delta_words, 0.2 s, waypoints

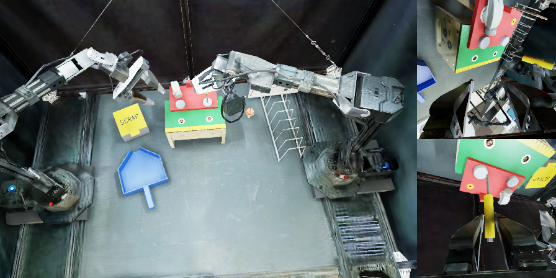R -17 712 524, -29 88 38, -87 -8 -49, 15. L -173 745 494, 70 70 -9, 67 -62 40, 44. Camera 983, -1 91 42, 100 2 0

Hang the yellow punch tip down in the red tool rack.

R right 9 up 6 away 38 tipaway 8 ccw 2 tipleft 2 close 15 L right 0 tipaway 0 open 1
